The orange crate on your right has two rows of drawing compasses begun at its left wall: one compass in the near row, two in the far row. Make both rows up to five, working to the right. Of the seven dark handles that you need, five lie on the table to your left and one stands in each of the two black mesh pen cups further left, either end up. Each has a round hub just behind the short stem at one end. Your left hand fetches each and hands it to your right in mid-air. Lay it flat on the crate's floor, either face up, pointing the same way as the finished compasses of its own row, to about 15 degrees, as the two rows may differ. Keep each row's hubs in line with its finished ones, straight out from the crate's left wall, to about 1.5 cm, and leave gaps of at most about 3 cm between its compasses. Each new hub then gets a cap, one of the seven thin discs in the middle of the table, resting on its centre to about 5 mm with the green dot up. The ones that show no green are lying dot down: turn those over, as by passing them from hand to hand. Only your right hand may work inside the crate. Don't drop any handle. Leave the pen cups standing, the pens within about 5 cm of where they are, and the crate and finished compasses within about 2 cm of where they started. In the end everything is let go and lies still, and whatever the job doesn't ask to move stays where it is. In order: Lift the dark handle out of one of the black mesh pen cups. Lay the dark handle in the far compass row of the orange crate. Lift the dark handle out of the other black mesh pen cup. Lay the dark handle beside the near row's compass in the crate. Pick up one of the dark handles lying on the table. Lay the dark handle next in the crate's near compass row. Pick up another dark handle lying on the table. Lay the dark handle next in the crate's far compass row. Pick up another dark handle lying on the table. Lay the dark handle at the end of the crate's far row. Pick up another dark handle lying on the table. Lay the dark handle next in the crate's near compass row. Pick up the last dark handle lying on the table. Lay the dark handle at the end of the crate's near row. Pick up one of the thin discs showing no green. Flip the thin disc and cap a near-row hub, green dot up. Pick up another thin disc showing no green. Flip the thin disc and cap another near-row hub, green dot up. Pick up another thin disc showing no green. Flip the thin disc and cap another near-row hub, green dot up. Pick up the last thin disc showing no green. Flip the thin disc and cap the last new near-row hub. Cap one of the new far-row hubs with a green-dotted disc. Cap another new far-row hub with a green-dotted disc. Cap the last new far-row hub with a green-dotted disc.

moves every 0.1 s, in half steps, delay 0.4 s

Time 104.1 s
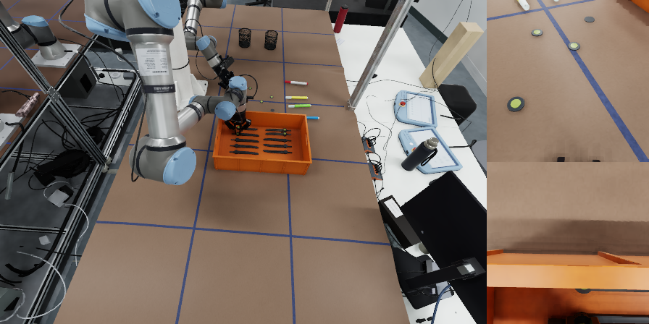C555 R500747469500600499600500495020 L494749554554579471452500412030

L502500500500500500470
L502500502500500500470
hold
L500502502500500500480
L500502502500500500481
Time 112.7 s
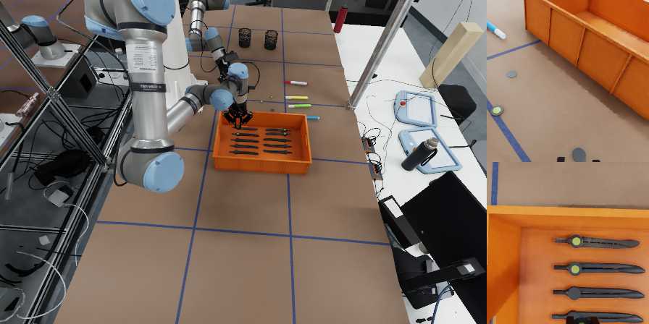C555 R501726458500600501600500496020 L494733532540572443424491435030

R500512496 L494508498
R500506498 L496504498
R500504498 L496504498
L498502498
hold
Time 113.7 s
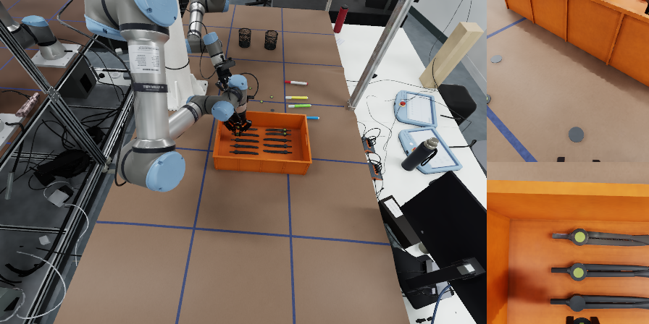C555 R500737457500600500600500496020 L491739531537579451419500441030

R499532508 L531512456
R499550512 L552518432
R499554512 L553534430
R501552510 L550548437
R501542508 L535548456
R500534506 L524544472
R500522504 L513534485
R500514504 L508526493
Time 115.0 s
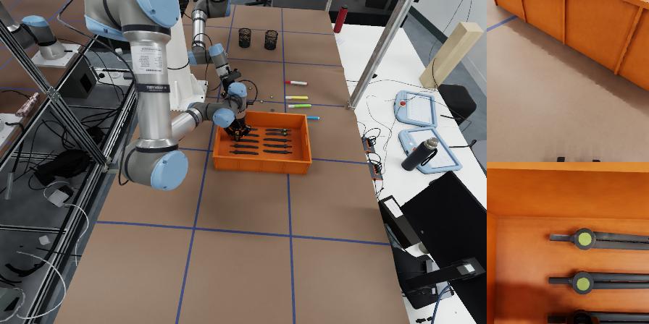C555 R500747458500600500600500496020 L499748520537579451419501441030

hold
L502500500500500500470
L500500500500500500470
L500500500500500500470
hold
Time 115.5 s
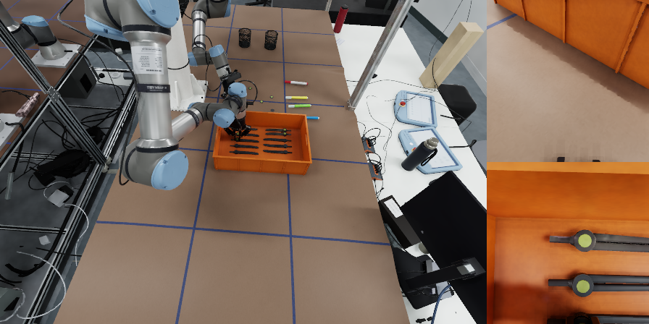C555 R500747459500600500600500496020 L499749520537579451419500441030

L498500500500500502480
L498500500500500502481
R498500500498500500514 L498494500500500502481
R498500500498500500511 L498488500
R498488500498500500511 L500468500
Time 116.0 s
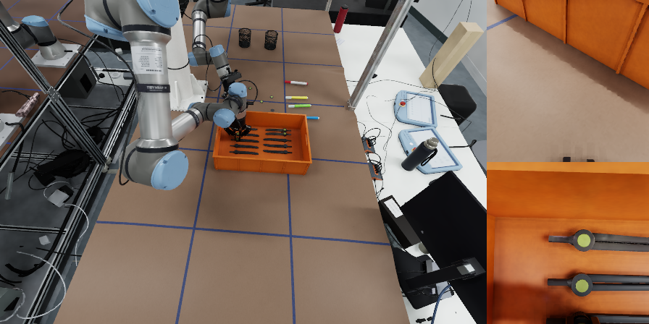C555 R500747459500600500600500496020 L500749520537579450419500441019

R498478502500500500511 L502448502496498500490
R498444502500500500510 L509420507488494501490
R500414502 L513396511478488501490
R500370500 L523372518456476505490
R500334498 L534354528436464508490
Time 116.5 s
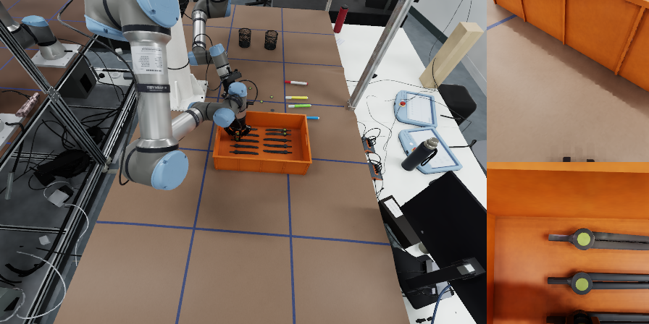C555 R500746458500600500600500496027 L499748520536579450419500441019

R505308508506500500500 L544340533419456515490
R507290518514500499500 L549334539409450522490
R519292549534500498500 L553330543402448529490
R529294578550500497500 L555328546400450535490
R541308607570500495500 L555326548399452541490
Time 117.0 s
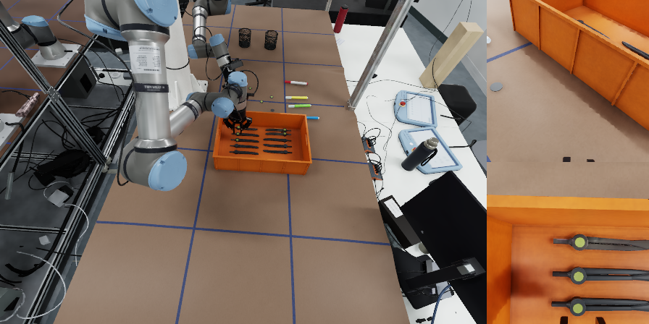C555 R500732459500600500600500496031 L502732521539571442425488435019

R551316631584500494500 L555326548399456545490
R554328647598500493500 L555326548399460549490
R556338653606500495500 L553328549397466553490
R552358653610500495500 L553328549398472557490
R538394616588498496500 L541370539423480545490
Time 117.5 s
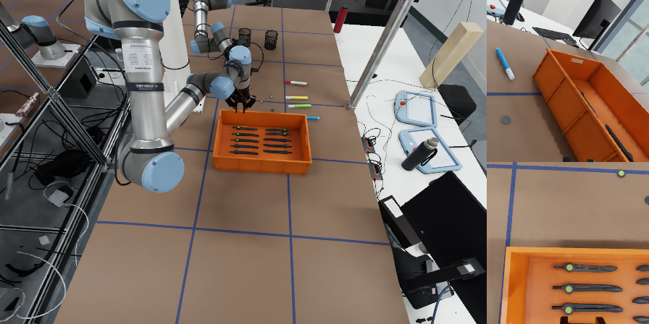C555 R504701467501598519600500495031 L510707527549544424448445435019

R534404618596498496500 L541370539423484545490
R532420622604498495500 L538380524429490545490
R533426632616498494500 L537378510429492545490
R531436634622498496500 L527404482444494536490
R529440634626498496500 L515430459460496525490
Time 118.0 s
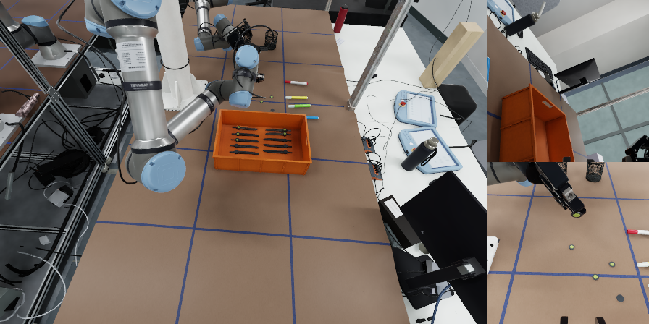C555 R512679490505576565600499494031 L517682533554517418477409466019

R522450615610498497500 L509458453477498514490
R516458593592498498500 L503480456488500507490
R508470560564498500500 L502490468494500502490
R504482534540498501500 L501494480
R501490516522498503500 L499498490
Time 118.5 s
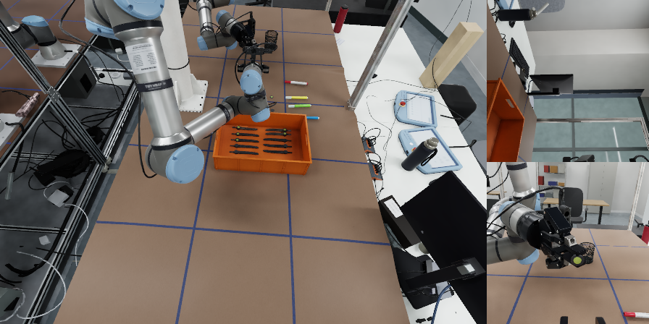C555 R518670508507534594600498493031 L522667533556502417498400496019

R501496508510500501500 L500498494
R498498504 L500500498
hold
hold
R499500512
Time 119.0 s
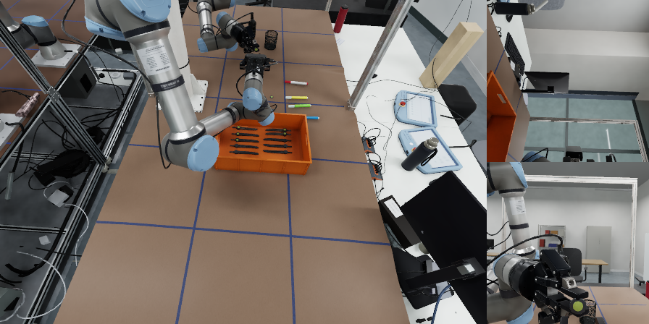C555 R520665517506502600600500494031 L522665529556500417500400500019

R502500524
R503498548
R505498568
R505498568
R504500564
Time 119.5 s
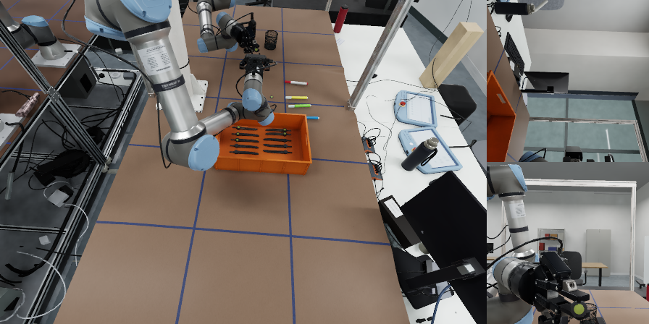C555 R519665518507500600600500493031 L522665529556500417500400500019

R505500544
R504502528
R503502516
R503502508
R500500504
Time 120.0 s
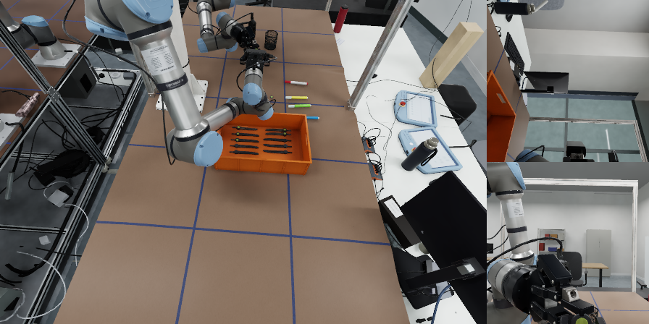C555 R520665527507500600600500493031 L522665529556500417500400500019

hold
R500500500500500500470
R500498500500500500470
R500498498500500500470
hold
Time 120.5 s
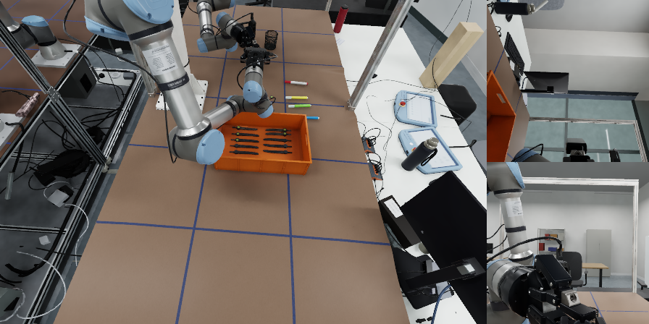C555 R520665529507500600600500493031 L522665529556500417500400500019

R500498498500500500480
R500500498500498500481
R500500498500498500481
R500498498500498500481 L500500500500500500514
L500500500500500500511
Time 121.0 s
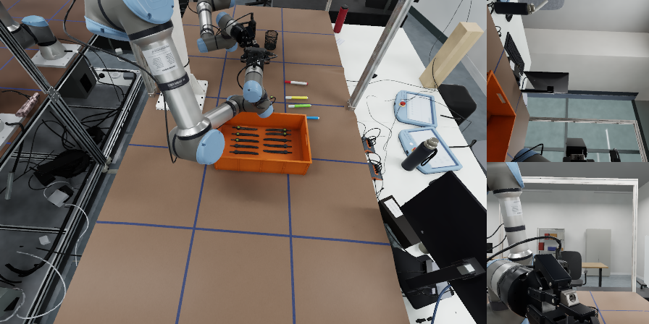C555 R520665530507500600600500493020 L522665529556500417500400500019

R499498486 L498500506500500500511
R498498474 L497500514500500500511
R494504438488500501490 L494506530504500500509
R490512404476502502490 L489512545508500499500
R481528367440502502490 L497542538526500498500
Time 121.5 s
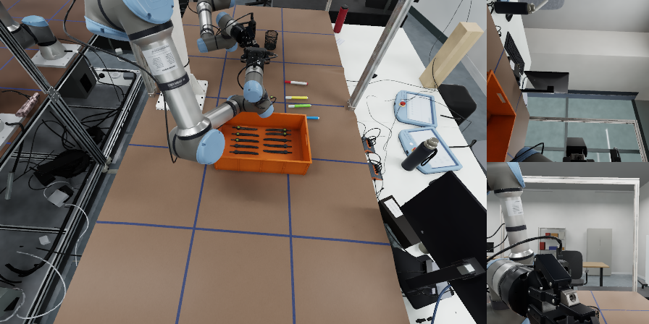C555 R520665529506501600600500494020 L522665528556500417500400500021

R473540337408502504490 L504574526544500497500
R466556322382500506490 L516608503564500496500
R468548350400500507490 L518592497556500496500
R464554352398500507490 L525608482566500496500
R466544378418500507490 L519578485548500497500
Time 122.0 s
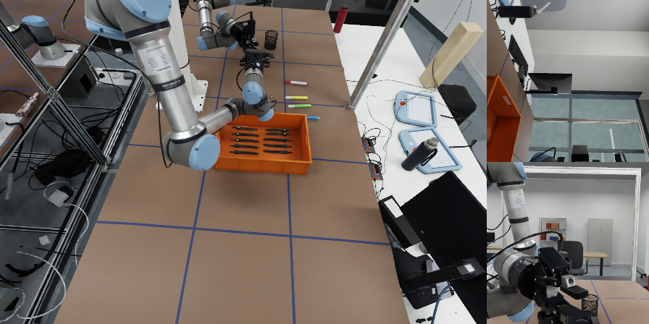C555 R519666520506512599600500494020 L521668533556503417499400495030

R461564360410500508490 L524596476560500496500
R453582339402498509490 L530610468570500495500
R448606319398498509490 L535632462582500494500
R441624304396498507490 L539648457592500494500
R438638294398498507490 L541660457598500493500
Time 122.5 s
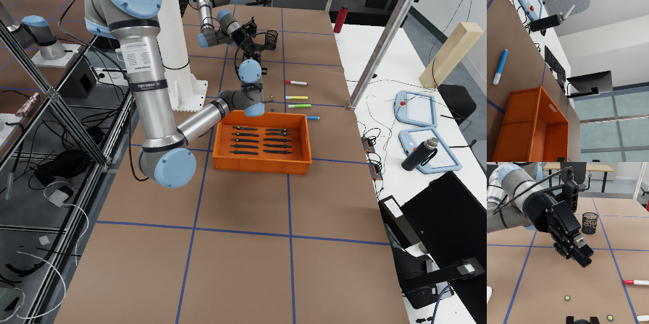C555 R515674498506560580600498494020 L524683532556527422498406465030

R434646292400498509490 L543662457600500493500
R439654310410498508490 L543662457600500493500
R444662327420498507490 L543662457600500493500
R457674371440498504490 L539652459596500494500
R470682406458498503490 L535642462590500494500
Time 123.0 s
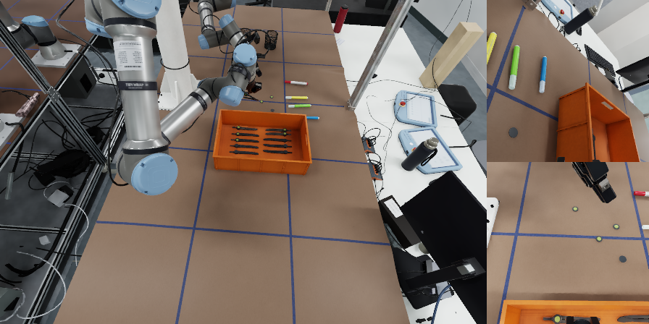C555 R508690473504591541600499494020 L529703526558556440495429430030

R480680439474498502490 L530620468578500495500
R488674465486498501490 L526602470566500496500
R493644480492500501490 L518574477550500497500
R495614488 L515554483536500498500
R497576492 L509534487524500498500
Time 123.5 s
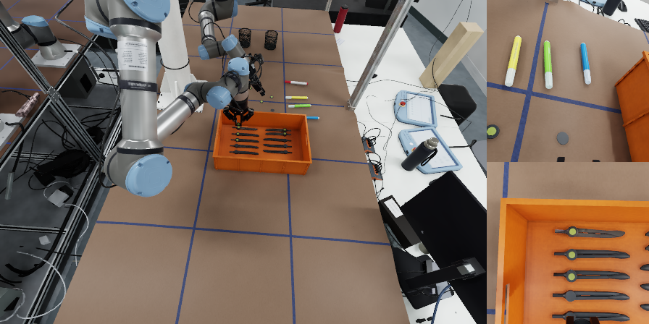C555 R501714451500600505600500495020 L535727520560576474494473404030

R498546494 L503518492514500499500
R500524498 L502510494508500499500
R500512498 L500504496
R500506498 L500500496
R500504498 L500500496
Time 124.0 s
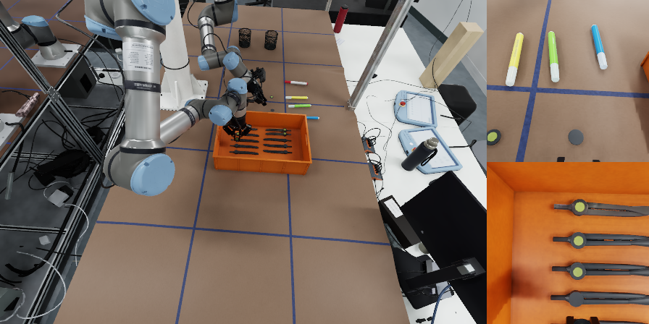C555 R500734447500600500600500496020 L538739517561579494494498400030

L500498496
hold
hold
hold
R500508502 L510502499
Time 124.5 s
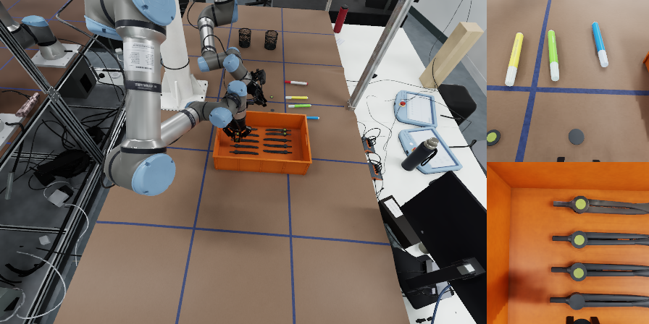C555 R500736447500600500600500496020 L539740517561579497494500400030

R498516506 L522504499
R499534510 L552512497
R497550516 L582518496
R499554516 L584536496
R499552512 L578550499
R501544508 L556548500
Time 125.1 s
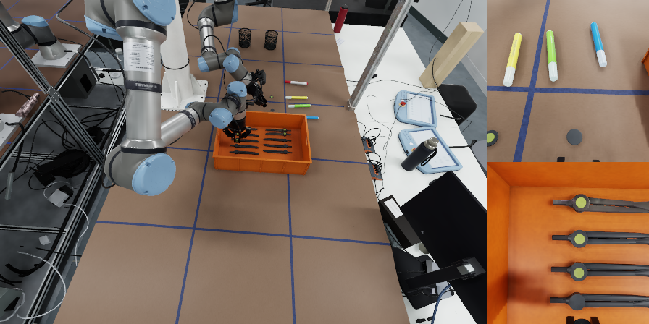C555 R500737447500600499600500495020 L539740516561579496493501400030

R500534506 L536544502
R500522504 L520534501
R500514502 L512526501
R500508502 L508518501
L506510502
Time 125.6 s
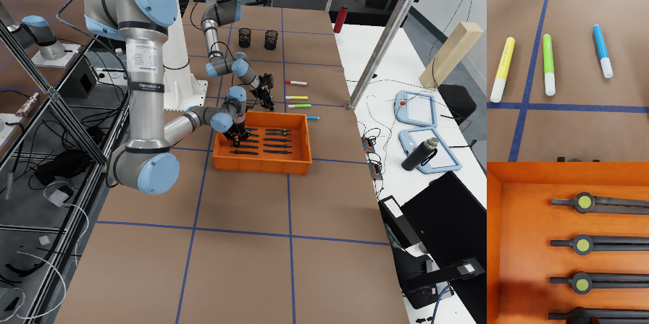C555 R499745449500600499600500495020 L550745515561579496493501400030

L504504502
hold
hold
hold
hold
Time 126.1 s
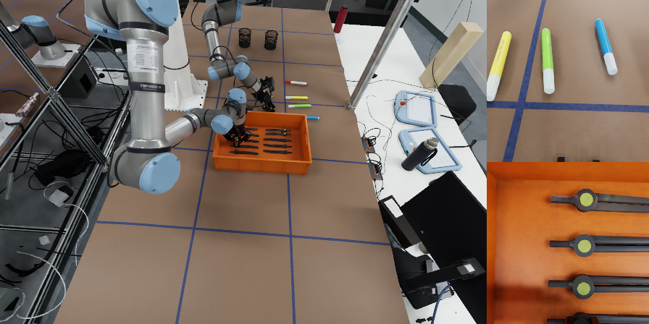C555 R499747449500600499600500495020 L551749515561579496493501400030

hold
L502502502500500500470
L504502502500500500470
L504502502500500500470
L502502502
L502502504500500500480
L502502504500500500481
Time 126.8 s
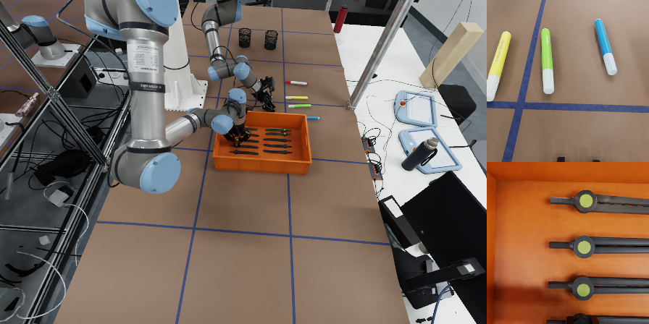C555 R500747449500600500600500496020 L551749515561579496493500400030

L502502504500500500481
L502502504
L502502504
L502502504
L502502504
L500502504
R500498500500500500514 L500496504
R500498500500498500511 L500488504
R500486500500498500511 L498466504498500500490
R500474500500500500511 L498446502
R500438498500500500510 L490414505486500501490
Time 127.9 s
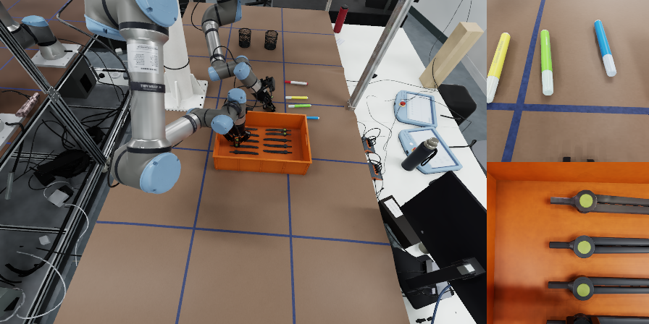C555 R500747449500600500600500496020 L552749515562579496493500400019

R500406498 L485390509476500502490
R500360498 L469368520452500503490
R500322498 L456352529434500504490
R505296514508500499500 L446340536416500506490
R510282531516500499500 L439332542406500506490
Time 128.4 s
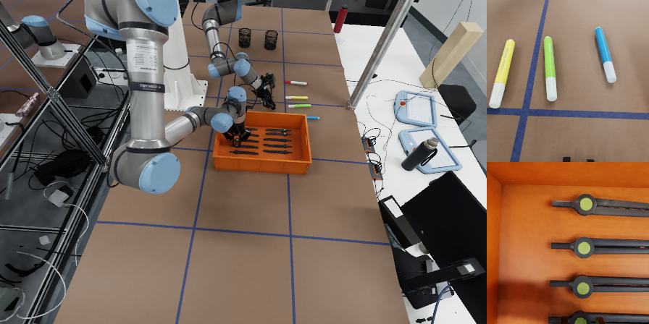C555 R499744449500600500600500496031 L551744516561579495493499400019

R523290571536500498500 L435328546400500507490
R533300606554500496500 L431326549398500507490
R543318639570502495500 L431324549398502507490
R551328661582500494500 L429324551398502507490
R554340675590500494500 L429324551396502507490
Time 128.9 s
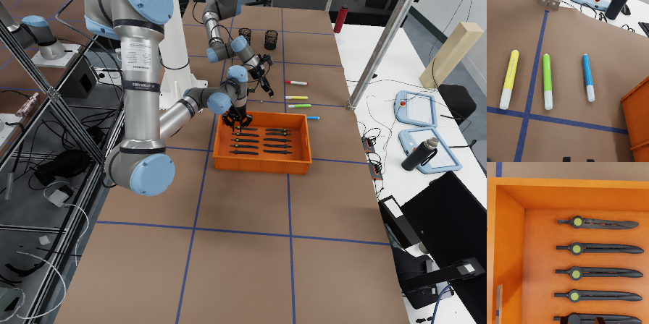C555 R500714452500600504600500496031 L545721522559572465494460409019

R556352679596500494500 L429324553396500507490
R554366677604500495500 L429324553396500507490
R539400634582500496500 L445366542420500505490
R535408632590500496500 L445366542422500505490
R533420632600500495500 L448374530426500505490
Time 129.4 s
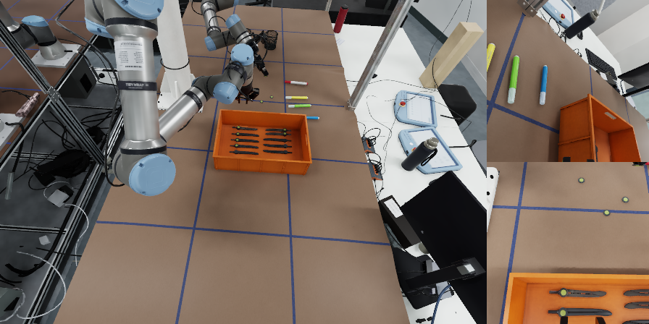C555 R507691472503592538600499495031 L536698528557549435496422437019

R536424644614500494500 L447372518424500505490
R534432646622498496500 L457400489440500504490
R532436644628498495500 L467430462456500503490
R524446623614498496500 L479458453474500504490
R519456599598498497500 L487476451486500503490
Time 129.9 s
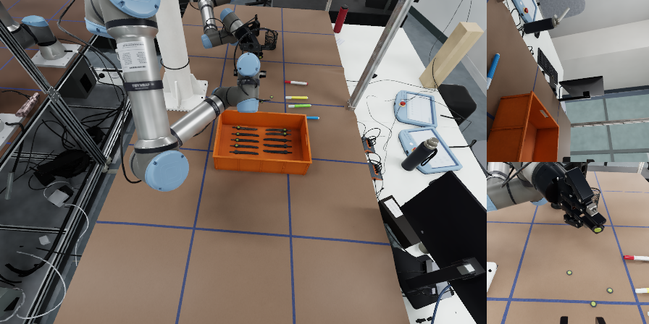C555 R514675495506564576600498494031 L527676535557517419498403477019

R509468568570498499500 L492486464492500503490
R505480538542498501500 L494492476
R501490520522498503500 L495494484
R501496510510500501500 L495496490
R500498504 L495496492
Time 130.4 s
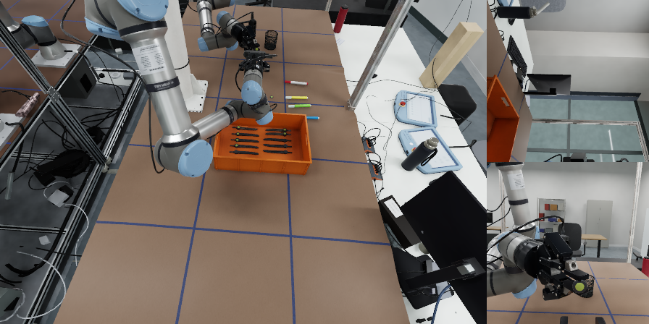C555 R519667514507514599600498493031 L523666531557501417500400499019

L498498494
hold
hold
hold
hold
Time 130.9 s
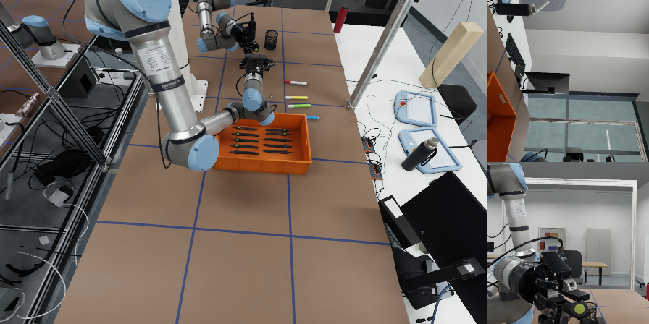C555 R519665518506501600600500494031 L522665529557500417500400500019

R501500512
R502500524
R503500546
R506500564
R506500566
R504500560
R503500544
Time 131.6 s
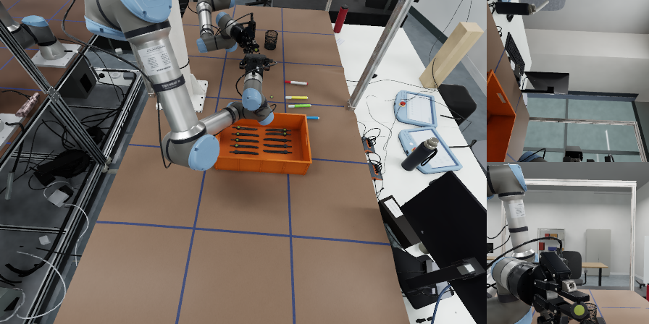C555 R519665519507500600600500493031 L522665528556500417500400500019

R502500528
R501500516
R501500508
hold
hold
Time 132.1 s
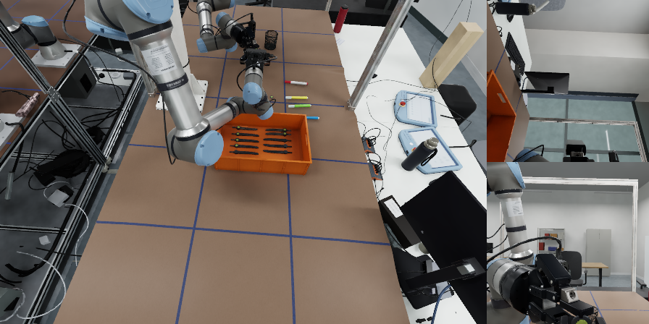C555 R520665527507500600600500493031 L522665528556500417500400500019

hold
hold
R500500498500498500470
R500500498500498500470
R500500498502498500470
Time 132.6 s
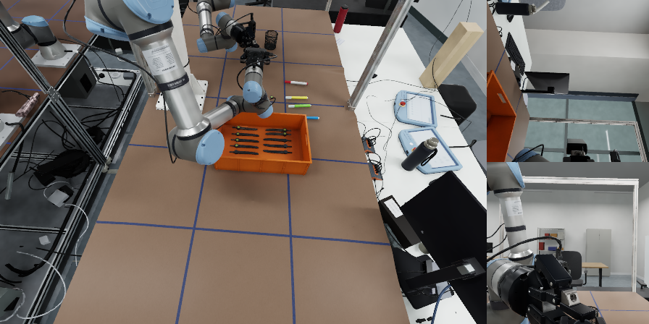C555 R520665529507501600600500493031 L522665529556500417500400500019

hold
R500498498502500500479
R500498498500500500481
R500498498500500500481
R500498498500500500481
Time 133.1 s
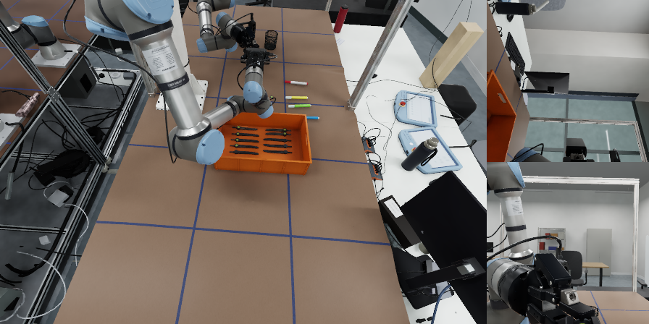C555 R520665529506501600600500494021 L522665528556500417500400500019

L500498502500500498514
R500498500 L500498502500500498511
R499498488 L499498508500500498511
R498498476 L497498514500500500511
R494502442490500501490 L492500535502502500510
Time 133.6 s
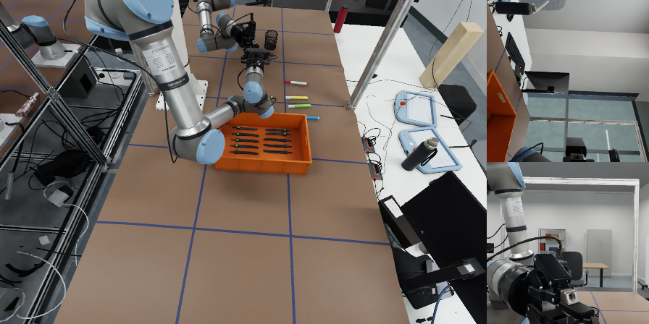C555 R520665529506500600600500494020 L522665528556500417500400500019

R490508412480500501490 L489500551504502500500
R482522377446500504490 L489506579516508499500
R474536349414500504490 L491512603528512500500
R466550328386500506490 L495520629548520501500
R462558320376500506490 L500528648564526502500
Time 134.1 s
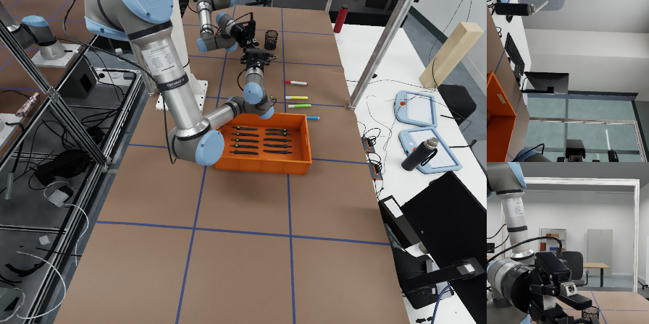C555 R520665526506501600600500494020 L522665530556500417500400500030

R462548348396500507490 L502524620556522500500
R457560337396500509490 L505528630562526504500
R450572323394500509490 L505530638569526505500
R447590307396500509490 L506534654579530509500
R444602295398498507490 L507536668585530512500
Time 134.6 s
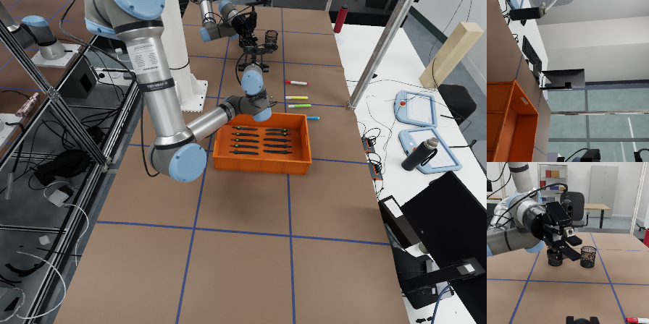C555 R517671506506543590600498494020 L521667546550515414499402482030

R439614286404498506490 L508538678589530518500
R439622282408498506490 L506538684592528520500
R437624286414498508490 L506536686592526524500
R440626292420498507490 L507536688592524526500
R447636315430498507490 L507534688592520530500
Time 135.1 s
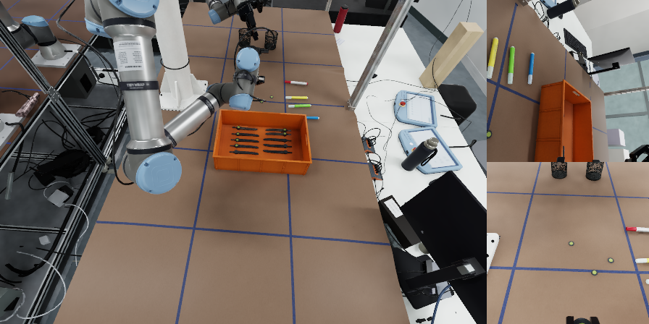C555 R512682481504582557600499494020 L522673567537548420496415447030

R453646337438498506490 L505532688592518532500
R466660378454498503490 L504528676586514532500
R474672414468498502490 L503524666582512531500
R484670447480498501490 L502520644570508527500
R490662471490498501490 L500516622562506524500
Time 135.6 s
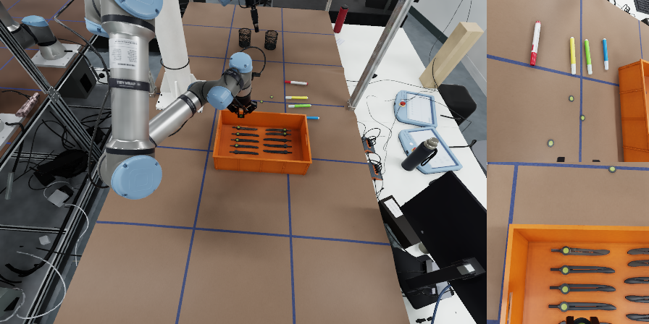C555 R503701451501599517600500495020 L524679595520584450494450414030

R493632482494500500490 L500512592545502517500
R495604490 L501508568535502514500
R496568494 L501504544521500509500
R498540498 L500502526512500505500
R498522498 L501502514506500502500
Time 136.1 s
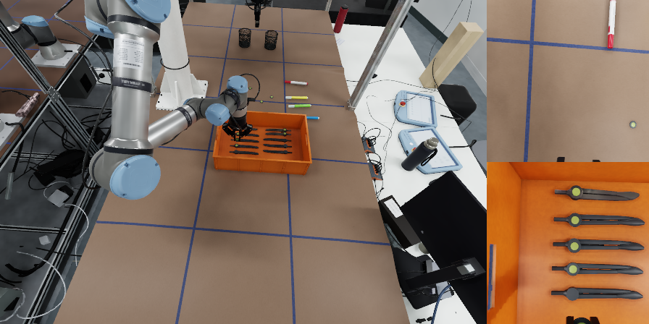C555 R500726438500600501600500496020 L525684618504599488493488401030

R498510498 L500500506
R498504498
hold
hold
hold
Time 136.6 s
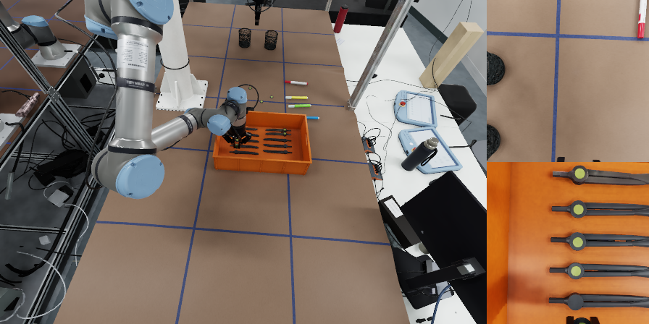C555 R500736438500600500600500496020 L525684625500600499493499400030

hold
R498514502
R497526508
R497548512
R497564514
R499562512
R501554510
R501536508
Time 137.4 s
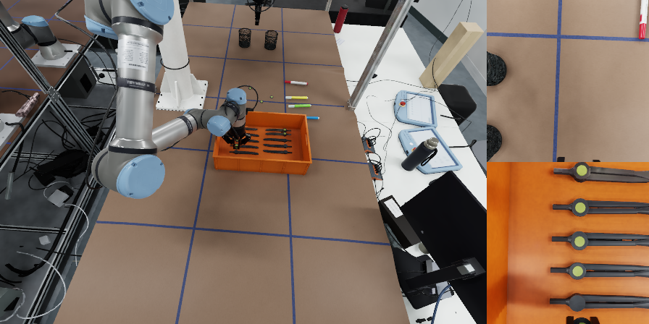C555 R499738438500600500600500496020 L525684625500600500493500400030

R502522506
R502512504
R502506504
R502502504
hold
